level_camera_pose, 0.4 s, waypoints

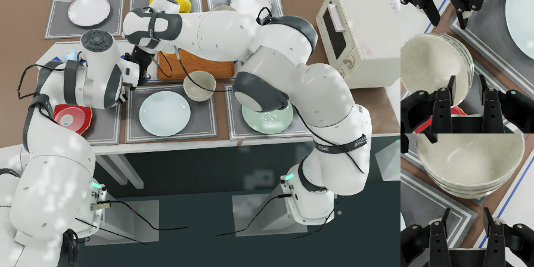R -266 895 609, -49 78 -38, -59 2 81, 46. L -296 837 521, -18 97 17, 66 24 -71, 33. Camera 931, 0 91 41, 100 0 0
R434724402451578462441502581046 L426709380482597517566524429033

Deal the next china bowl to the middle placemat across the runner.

R431723402447575460440500580046 L427710381483597519566526430033
